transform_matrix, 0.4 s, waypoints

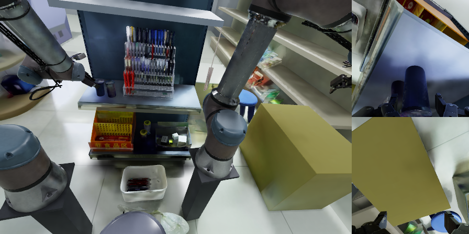R 97 -925 252, 36 -31 -88, 61 79 -3, 87. L 539 189 73, 24 -62 -75, 93 36 0, 61. Camera -339 5 566, 73 -25 -64, -23 -97 12
right matrix: -0.701 0.615 0.361 0.097 0.530 0.788 -0.312 -0.925 -0.476 -0.027 -0.879 0.252; gripper: 0.087
left matrix: -0.269 0.932 0.242 0.539 0.695 0.362 -0.621 0.189 -0.667 0.001 -0.745 0.073; gripper: 0.061

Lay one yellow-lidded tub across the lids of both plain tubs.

right matrix: -0.701 0.615 0.361 0.097 0.531 0.788 -0.312 -0.925 -0.476 -0.027 -0.879 0.252
left matrix: -0.652 0.642 0.404 0.458 0.489 0.763 -0.424 0.188 -0.580 -0.079 -0.811 0.069; gripper: 0.062
